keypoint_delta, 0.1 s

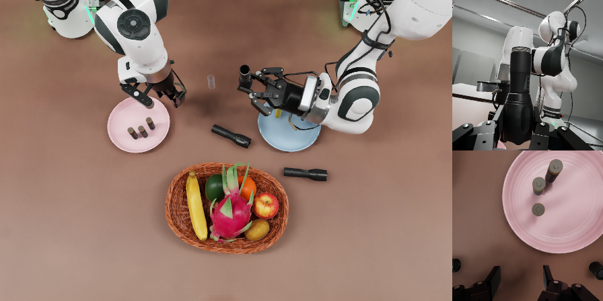R -190 945 495, 2 100 1, -82 1 57, 58. L 34 805 471, -93 -27 23, 29 -20 94, 38. Camera 1050, -2 94 33, 100 2 0

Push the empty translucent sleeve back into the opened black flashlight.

R534485528504501514487499481 L500500500489507465511492536
